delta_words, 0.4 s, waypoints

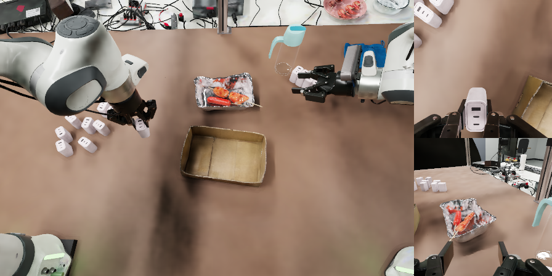R 264 643 531, -83 39 39, 43 2 90, 64. L -232 618 375, 2 100 3, 97 -2 23, 29. Camera 782, -5 89 46, 100 5 0

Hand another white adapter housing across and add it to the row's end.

R left 122 up 15 near 136 ccw 17 tipright 2 open 1 L right 189 up 5 near 14 tipnear 2 cw 12 tipleft 1 close 29
